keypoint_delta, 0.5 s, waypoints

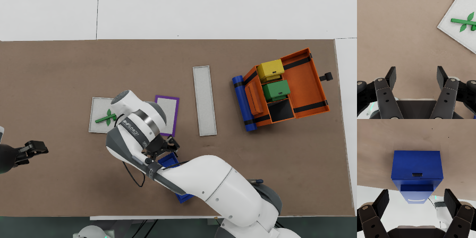R -53 804 -74, 36 70 -61, 86 0 50, 87. L -448 607 -37, 0 100 1, 88 0 48, 64. Camera 870, -1 99 12, 100 1 0

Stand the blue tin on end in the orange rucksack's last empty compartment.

R502537502492502499501503502 L500500500504500502496500498
